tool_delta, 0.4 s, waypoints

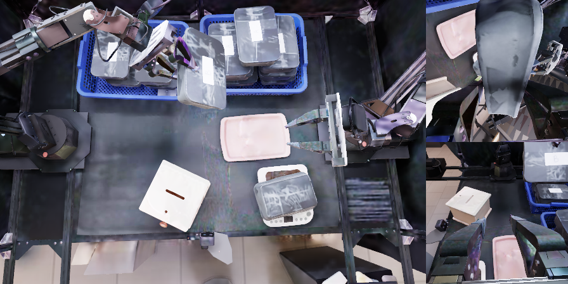R 176 632 144, -95 30 -1, -2 -3 100, 31. L -55 619 287, 77 60 -21, 62 -79 2, 47. Camera 952, 1 98 20, 100 -1 0

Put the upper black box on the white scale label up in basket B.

R454478488510483470523 L559431455496495499456
